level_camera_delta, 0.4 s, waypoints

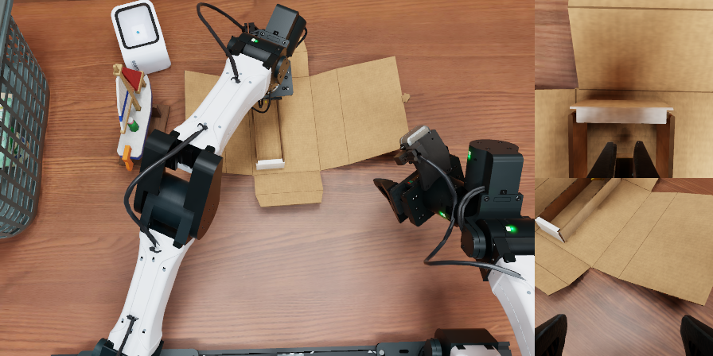R 206 748 267, -44 67 59, 80 0 60, 69. L -8 863 484, -3 94 35, 100 0 9, 11. Camera 901, 0 95 32, 100 0 0

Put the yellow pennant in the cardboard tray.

R500500500500500500499 L499508500500500500495
